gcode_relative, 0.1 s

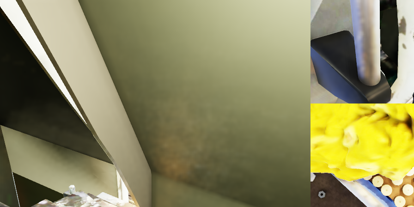R 280 -276 308, 48 1 -88, 1 -100 0, 94. L 220 245 501, 90 18 -40, 26 -95 17, 72. Camera 428 908 832, -17 -89 -41, -98 19 0

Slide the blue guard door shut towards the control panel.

T2 G91 G1 X6.3 Y1.2 Z-0.7 A-0.3 B-0.7 C0.1 S71.0
